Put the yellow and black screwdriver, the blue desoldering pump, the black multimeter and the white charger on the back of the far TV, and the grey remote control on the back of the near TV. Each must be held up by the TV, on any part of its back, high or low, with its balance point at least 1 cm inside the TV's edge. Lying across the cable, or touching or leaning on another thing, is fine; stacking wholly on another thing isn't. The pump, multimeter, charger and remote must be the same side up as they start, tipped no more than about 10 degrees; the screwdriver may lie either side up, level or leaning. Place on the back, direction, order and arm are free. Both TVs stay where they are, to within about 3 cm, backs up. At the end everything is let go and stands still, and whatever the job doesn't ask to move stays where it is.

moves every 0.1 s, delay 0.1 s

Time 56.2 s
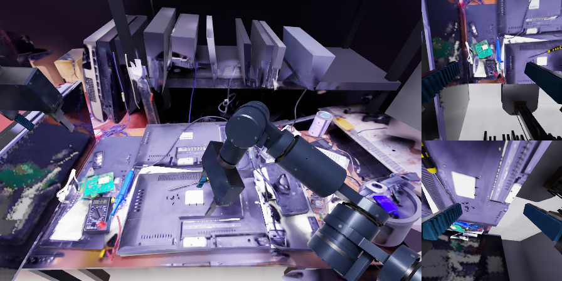C543 R492633329461592491528502404092e570587294 L401574345498596529600503498092e366551299 E500543

B520493501
B520492501
B520492501
B520492501
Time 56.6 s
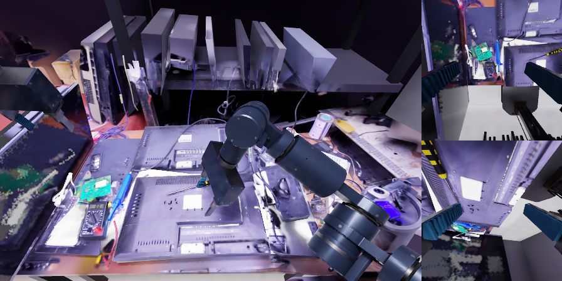C543 R492637330461592490529502404092e570591295 L401579345498596529600503498092e367556299 E500543

B520493502
B520493502
B520493502
B520493501
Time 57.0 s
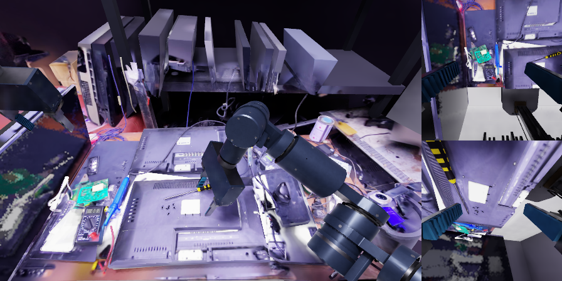C544 R493638330461592491528502404092e571593295 L402580346498596529600503497092e367557300 E500543

B520493501
B520493501
B519493502
B519493502
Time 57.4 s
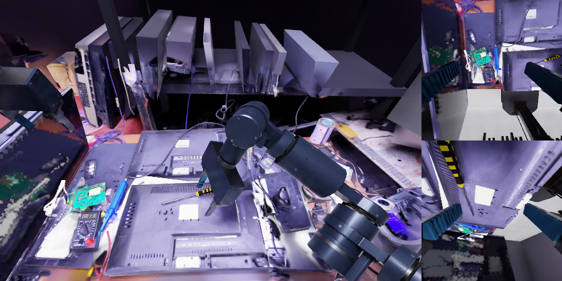C543 R488639331461592490529502404092e566593297 L397581346497596529600503499092e362558301 E500543

B519493501
B520493501
B520493501
B520493501
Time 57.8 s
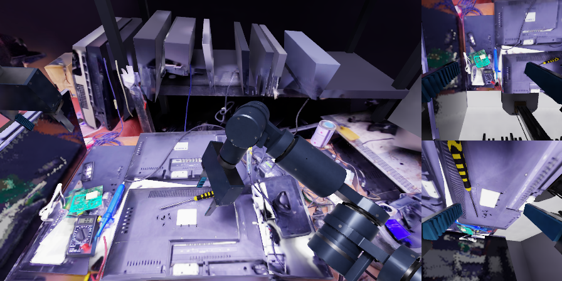C544 R493639331461592491528502404092e570593296 L401580347498596529600503498092e366557302 E500543

B520493502
B520493502
B520493502
B520493502
